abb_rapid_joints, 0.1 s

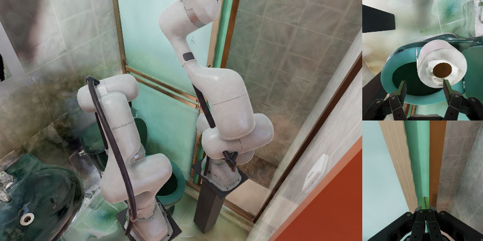R joints -38 -63 22 -104 -31 93 42, 192 -302 828, 26 -90 -34, -96 -27 0, 0. L joints -8 44 -12 -150 -19 191 -93, 308 102 -144, -8 -5 -100, 99 7 -9, 75. Camera -431 428 1137, 51 -46 -73, -63 -78 5
T_ROB_R: MoveAbsJ [-38.4,-62.6,21.7,-104.1,-30.6,93.2,41.6], vmax, fine, tool0;
T_ROB_R: g_MoveTo 0.0;
T_ROB_L: MoveAbsJ [-8.1,44.1,-11.7,-150.3,-19.2,191.2,-92.8], vmax, fine, tool0;
T_ROB_L: g_MoveTo 75.2;

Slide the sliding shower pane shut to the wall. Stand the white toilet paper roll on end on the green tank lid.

T_ROB_R: MoveAbsJ [-39.1,-62.1,21.7,-103.4,-30.7,93.3,41.2], vmax, fine, tool0;
T_ROB_L: MoveAbsJ [-9.5,42.8,-11.0,-150.9,-20.5,190.9,-93.1], vmax, fine, tool0;
T_ROB_L: g_MoveTo 74.9;
